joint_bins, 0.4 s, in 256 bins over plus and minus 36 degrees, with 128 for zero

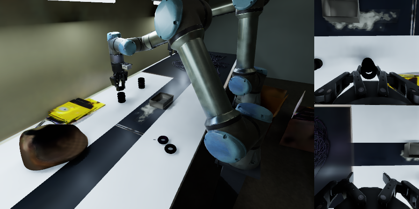R joints 69 -79 93 -104 -90 -20, 570 -342 232, 0 0 -100, 1 100 0, 87. L joints 69 -52 73 -112 -91 -20, 725 116 100, 0 0 -100, 1 100 0, 49. Camera 67 858 536, 41 -76 -50, -88 -47 0

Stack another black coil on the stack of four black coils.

128 128 128 128 128 128 255 128 130 131 122 128 128 87
